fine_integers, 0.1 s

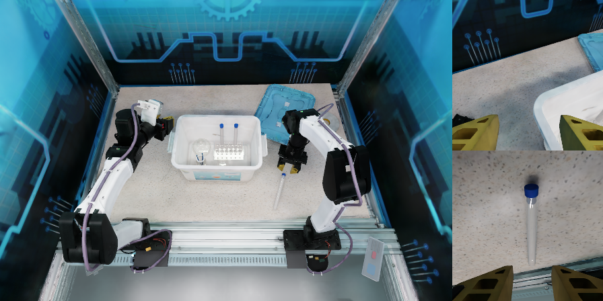R 241 -227 101, -28 10 -96, -33 -94 0, 26. L 380 225 251, 85 -39 -36, -42 -91 0, 43. Camera -165 2 959, 50 0 -87, 0 -100 0
24149,-22682,10118,-30159,5199,4543,2592,38005,22495,25086,23518,-5206,16117,4285

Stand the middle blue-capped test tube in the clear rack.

25350,-22272,8942,-30274,4890,3085,2601,38003,22494,25089,23499,-5216,16137,4260
